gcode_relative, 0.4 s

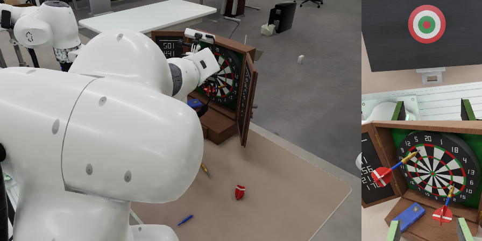R 502 -119 324, 78 50 -37, 50 -86 -10, 60. L 238 223 168, 2 0 -100, -8 -100 0, 64. Camera -81 -697 720, 54 61 -58, 75 -66 0

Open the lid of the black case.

T1 G91 G1 X17.3 Y31.6 Z4.9 A4.3 B7.3 C-6.9 S28.4
T2 G91 G1 X-19.3 Y3.1 Z-50.3 A0.3 B4.6 C1.0 S63.5
